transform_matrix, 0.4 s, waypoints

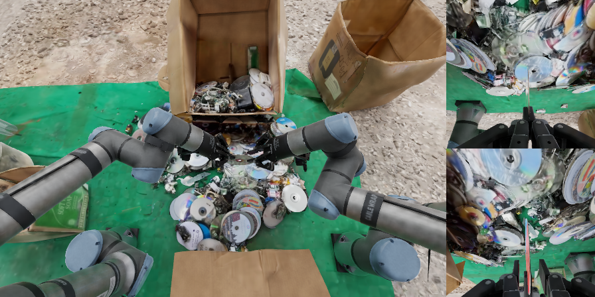R 315 -53 245, 2 67 -75, -100 3 0, 28. L 317 18 236, -3 -67 -74, 100 -4 -1, 3. Camera 63 31 895, 40 2 -92, 2 -100 -2
right matrix: -0.024 -0.999 0.020 0.315 -0.746 0.032 0.665 -0.053 -0.666 0.001 -0.746 0.245; gripper: 0.028
left matrix: 0.023 0.999 -0.029 0.317 0.740 -0.036 -0.672 0.018 -0.672 -0.006 -0.740 0.236; gripper: 0.003

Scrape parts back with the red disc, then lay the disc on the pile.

right matrix: -0.016 -1.000 0.025 0.314 -0.746 0.029 0.665 -0.046 -0.666 -0.008 -0.746 0.236; gripper: 0.000
left matrix: 0.031 0.999 -0.031 0.316 0.739 -0.044 -0.673 0.018 -0.673 -0.002 -0.739 0.235; gripper: 0.000
